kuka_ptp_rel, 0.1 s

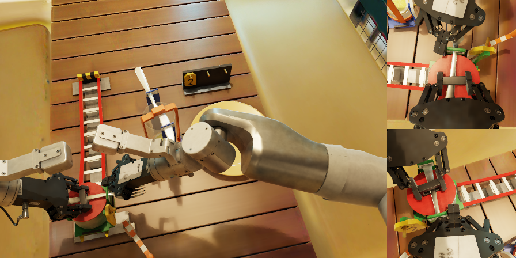R joints 59 14 -73 -94 61 46 6, 385 207 158, 13 80 -59, 97 -23 -9, 0. L joints -64 81 71 -99 -39 18 -73, 359 260 163, 3 -64 -77, -99 -13 7, 34. Camera 113 78 809, 49 -9 -87, -18 -98 0

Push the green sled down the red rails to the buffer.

L: GRIP(0.0)
